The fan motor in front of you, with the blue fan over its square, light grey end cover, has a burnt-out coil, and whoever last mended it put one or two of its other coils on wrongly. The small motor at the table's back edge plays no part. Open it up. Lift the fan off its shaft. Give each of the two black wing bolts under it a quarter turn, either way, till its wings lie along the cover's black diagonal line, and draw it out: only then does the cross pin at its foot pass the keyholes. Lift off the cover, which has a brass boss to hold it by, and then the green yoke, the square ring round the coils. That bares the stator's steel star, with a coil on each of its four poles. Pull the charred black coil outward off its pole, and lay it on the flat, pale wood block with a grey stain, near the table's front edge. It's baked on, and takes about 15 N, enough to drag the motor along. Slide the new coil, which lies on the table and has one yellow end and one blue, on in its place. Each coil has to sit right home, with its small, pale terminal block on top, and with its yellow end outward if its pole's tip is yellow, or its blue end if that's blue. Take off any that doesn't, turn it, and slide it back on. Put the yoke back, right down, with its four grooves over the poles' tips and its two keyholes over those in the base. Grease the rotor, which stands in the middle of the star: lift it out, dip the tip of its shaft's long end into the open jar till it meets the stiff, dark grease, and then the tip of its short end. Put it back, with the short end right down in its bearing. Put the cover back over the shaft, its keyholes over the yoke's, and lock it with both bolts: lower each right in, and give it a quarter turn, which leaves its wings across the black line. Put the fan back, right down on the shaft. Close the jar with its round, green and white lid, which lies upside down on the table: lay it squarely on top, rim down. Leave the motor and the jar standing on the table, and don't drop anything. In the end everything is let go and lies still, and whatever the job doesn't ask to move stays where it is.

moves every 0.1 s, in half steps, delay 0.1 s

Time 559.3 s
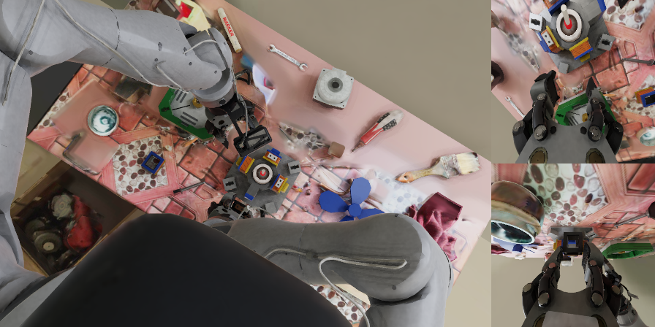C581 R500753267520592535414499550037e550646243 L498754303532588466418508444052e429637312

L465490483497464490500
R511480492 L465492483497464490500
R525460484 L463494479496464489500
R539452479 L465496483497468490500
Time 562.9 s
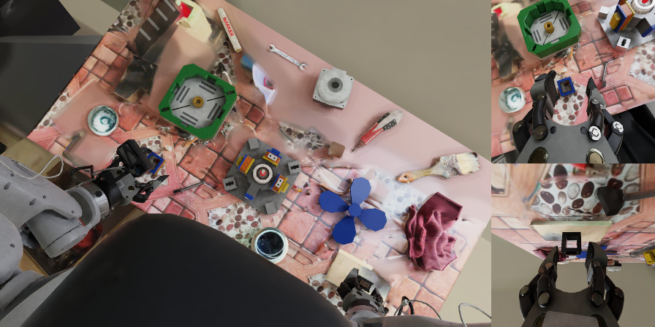C581 R564761228520591535413499550052e588633217 L455756289558559556567506426052e380656287

R502472499 L471516484497472495500
R504470498 L477512487497478495500
R505484497 L486510492498488496500
R504488495 L492508493499492498500
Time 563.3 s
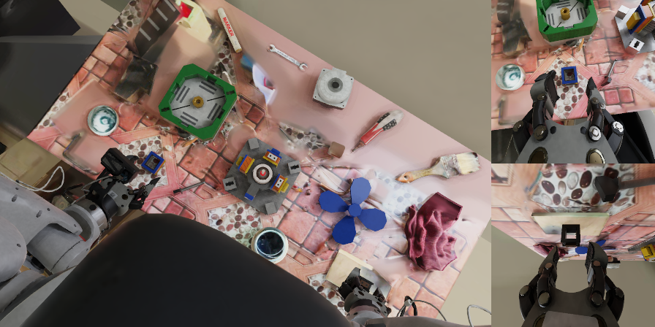C581 R564756229520591536413499549052e588629216 L450758287550558564578502437052e379661282

R502486495 L491506496499492498500
R503484496 L490506494499492498500e492508482
R503486496 L489506497499492498500e492510482
R503486496 L491506496499490498500
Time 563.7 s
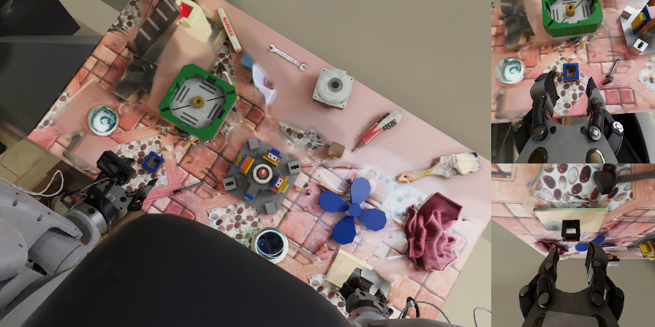C581 R564753229519591536413499549052e589626216 L448758287547558566581500442052e378663280

R503486496 L491504496501490497500
R504490495 L493504495499494498500
R504496495 L495504496
R502500495
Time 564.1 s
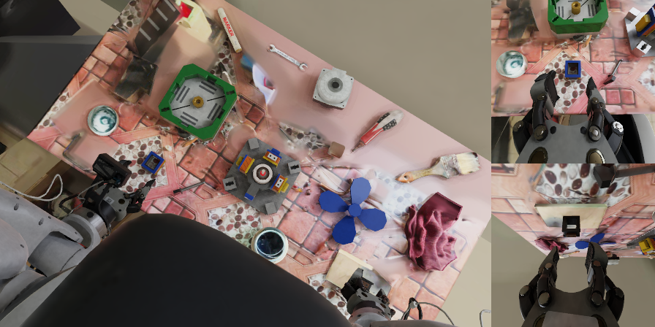C581 R564751229520591536413499549052e589624216 L447759286545557569584499446052e378664278

R502502495
R503502496
R503502496
R503502496
R503502496
R503502496
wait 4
L508510510
L515518519
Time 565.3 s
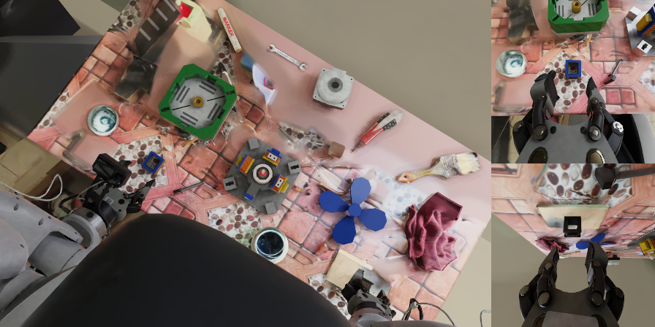C581 R565751228520592535413500549052e589624215 L447760286545558568584499446052e378665278

L520518528
L518518529
L516516525
L515514524
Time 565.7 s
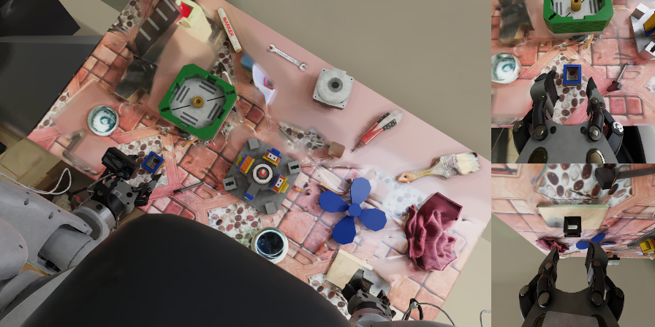C581 R565751228520592535413500549052e589624215 L451764291545558568584499446052e380667279

L509508516502500499460
L504502507502500499460
L501500502500502500461
L501498502500500500463
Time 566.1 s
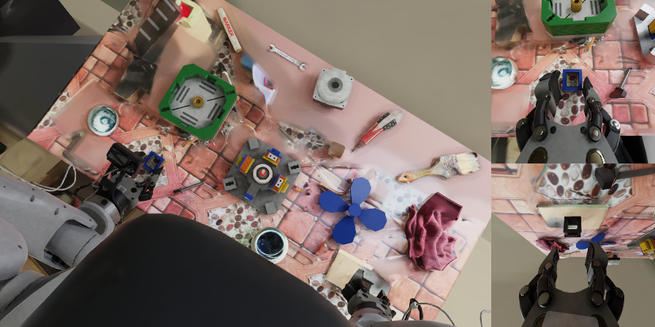C581 R565751228520592535413500549052e589624215 L452765292545558568584499445038e382668279

L501498502500500500463
L500500500500500500463
L500484500
L500468500
L501462502
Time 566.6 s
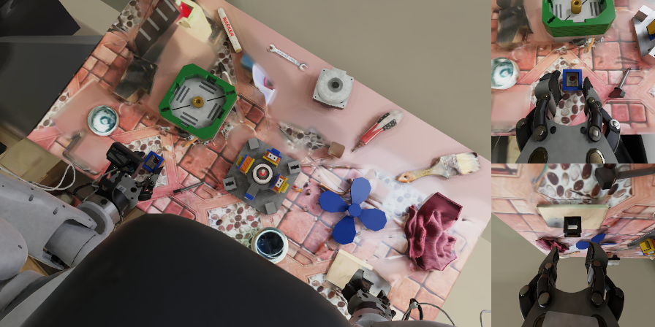C581 R565751228520592535413500550052e589624215 L451762293544558568584500446038e381666280

L503462501
L503476501
L503490501
hold
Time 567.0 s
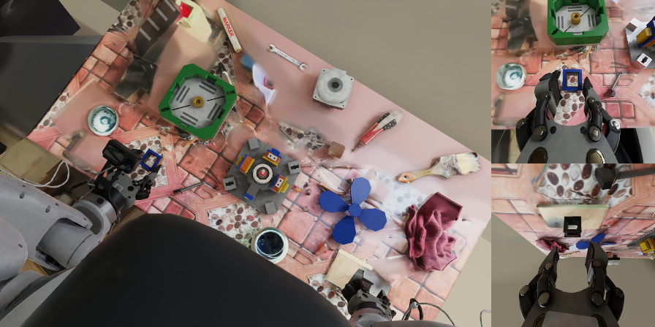C581 R565751228520592535413500550052e589624215 L452758293545558568584499446038e379663281

hold
L501498502508510510490
L501498502516520521490
L503500501520532528490
L503500501520524528490
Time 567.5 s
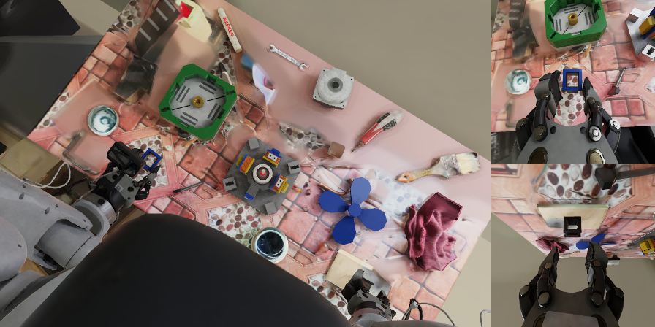C581 R565751228520592535413500550052e589624215 L452758292546558567574516435038e378663280

L500498504528530539490e425510375
L489500501538536557490e434512383
L479500507552550574490e459506425
L471496518565560590490e476500456
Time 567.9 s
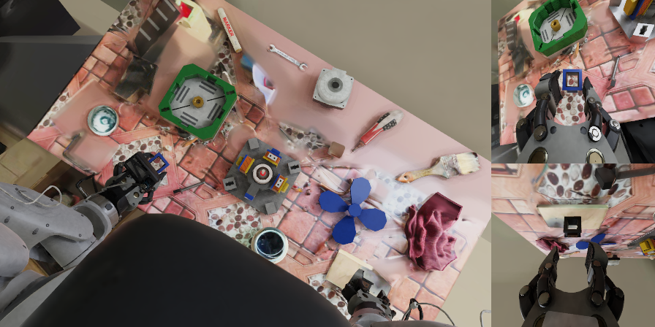C581 R565751228520592535413500550052e589624215 L455758290550558564557533425038e374664274

L470492524574568598490e485500472
L471486530585574604490e490500482
L470480537591580608490e494500489
L471474543595582607490
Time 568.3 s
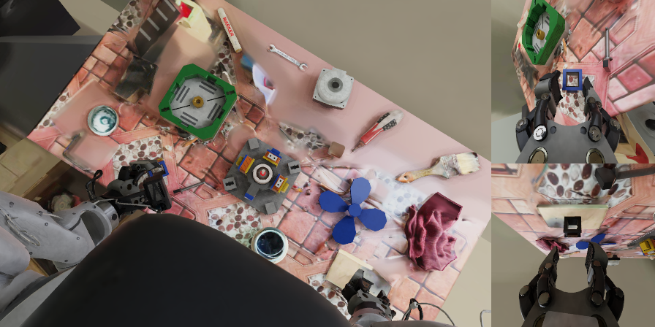C581 R565751228520592535413500550052e589624215 L455761287550563559512563423038e373664271

L476468547598582604490
L486466544590578594490
L495470532576570581490
L502484512544546551490e498502496
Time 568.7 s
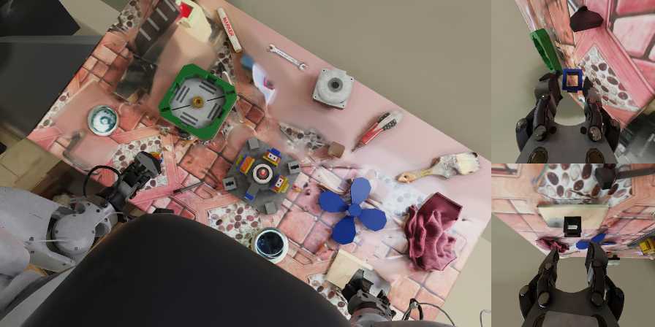C581 R565751228520592535413500550052e589624215 L451758292545558568438575478038e374664272

L503498501521526530490e496500493
L499502503507514526490
L503500505498508526490
L508496510496508530490
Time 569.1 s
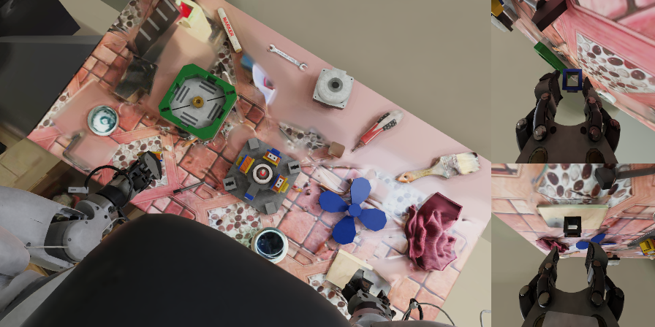C581 R565751228520592535413500550052e589624215 L451758293541563567420560493038e374664273

L508494514498508533490
L509494516498508533490
L510494515495508532490
L512494514495508532490
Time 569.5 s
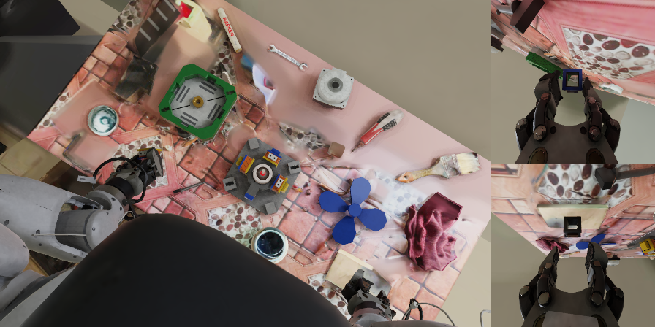C581 R565751228520592535413500550052e589624215 L451758295526574562407536497038e376664275

L514494513495508532490
L513496511495508532490
L512494514498508533490
L511508512498506526490
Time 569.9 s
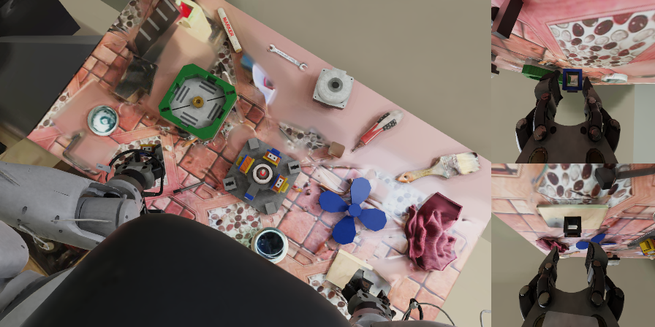C581 R565751228520592535413500550052e589624215 L451758297508581558400509501038e381667279

L513524511497506520490
L506532511500506512490
L506530511
L498520501501500502515e518502513
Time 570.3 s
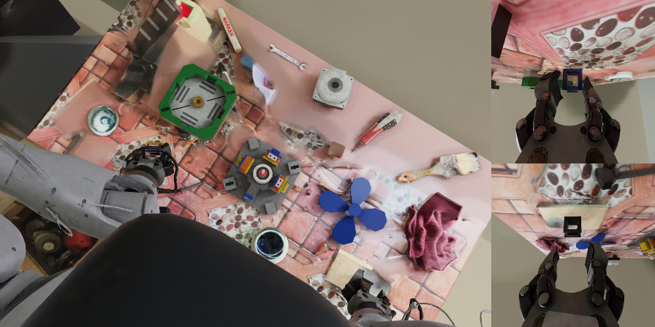C581 R565751228520592535413500550052e589624215 L453764298504582557400501504038e389669286

L498508501501500502515e513498511
L502502504500502500512
hold
hold
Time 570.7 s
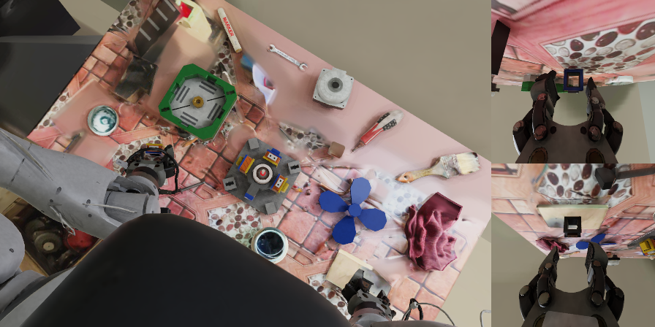C581 R565751228520592535413500550052e589624215 L453765298504582557400501504051e391668287

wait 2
L498482501496500500500
L498466501489500501500
L503466501480500502500
L505474502473500501500e502446540
